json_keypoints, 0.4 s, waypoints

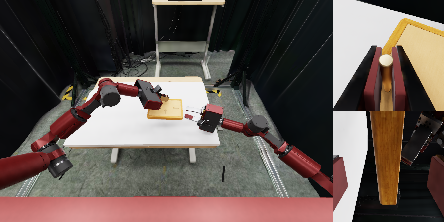R 561 -106 115, 34 94 3, -7 0 100, 57. L 625 2 155, 35 -77 -53, -91 -41 0, 7. Base. Head 0 48. Camera 95 0 648, 67 0 -74, 0 -100 0
{"right": {"points": [520.0, -218.4, 112.0, 564.0, -105.6, 76.9, 558.7, -105.9, 153.8]}, "left": {"points": [583.1, 95.1, 219.0, 612.6, -3.2, 155.3, 636.7, 7.7, 155.2]}, "base": [0.0, 0.0, 0.000], "head": [0.000, 0.836]}

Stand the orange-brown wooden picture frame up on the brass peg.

{"right": {"points": [531.8, -176.6, 115.2, 576.7, -64.2, 79.6, 571.1, -64.4, 157.1]}, "left": {"points": [583.0, 95.0, 219.1, 615.5, -1.9, 155.3, 633.7, 6.4, 155.3]}}
